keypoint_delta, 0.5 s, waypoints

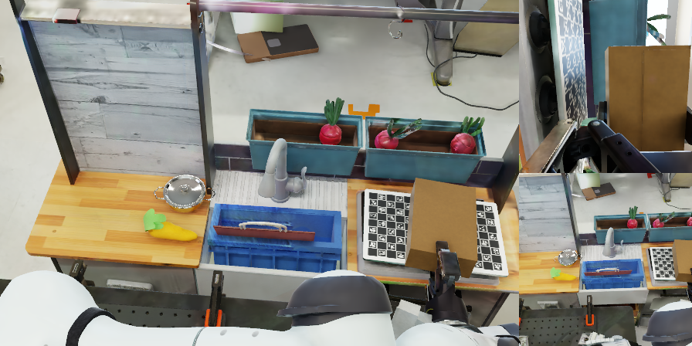R 351 996 638, 9 5 99, 1 -100 5, 60. Camera 1120, 0 76 65, 100 0 0

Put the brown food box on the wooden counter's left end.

R522310525434563446429654479
